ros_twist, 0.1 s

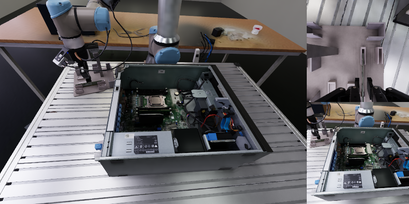R 176 -375 59, 0 0 -100, 96 28 0, 19. Camera 732 -108 506, -65 10 -75, 7 100 7

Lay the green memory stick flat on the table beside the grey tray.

twist: {linear: {x: 0.005, y: -0.002, z: -0.022}, angular: {x: 0.00, y: 0.00, z: 0.00}}
gripper: {position: 0.020}
